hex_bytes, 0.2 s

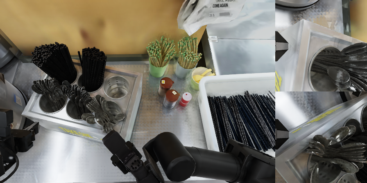R -81 680 110, -48 74 48, 71 0 71, 0. L -384 684 180, 6 75 66, 100 0 -9, 0. Camera 864, 0 90 43, 100 0 0

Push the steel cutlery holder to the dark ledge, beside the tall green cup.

81E841812800800800FFF84181281B800800800FFF
